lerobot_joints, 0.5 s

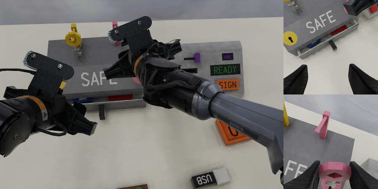R joints 38 117 -89 -57 31 64, 452 33 186, 79 17 -58, 31 -94 15, 36. L joints -29 71 -50 7 37 -3, 301 166 216, 59 -20 -78, -43 -90 -9, 53. Camera -16 37 729, 55 -2 -84, -4 -100 0
{"right_j1.pos": 38.0, "right_j2.pos": 116.8, "right_j3.pos": -88.6, "right_j4.pos": -57.4, "right_j5.pos": 30.7, "right_j6.pos": 64.4, "right_grip.pos": 36, "left_j1.pos": -28.9, "left_j2.pos": 71.3, "left_j3.pos": -50.5, "left_j4.pos": 7.4, "left_j5.pos": 37.0, "left_j6.pos": -2.9, "left_grip.pos": 53}

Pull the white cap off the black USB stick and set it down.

{"right_j1.pos": 38.9, "right_j2.pos": 127.5, "right_j3.pos": -107.1, "right_j4.pos": -46.5, "right_j5.pos": 36.0, "right_j6.pos": 62.3, "right_grip.pos": 0, "left_j1.pos": -37.6, "left_j2.pos": 73.4, "left_j3.pos": -41.9, "left_j4.pos": -0.5, "left_j5.pos": 30.0, "left_j6.pos": 4.4, "left_grip.pos": 54}
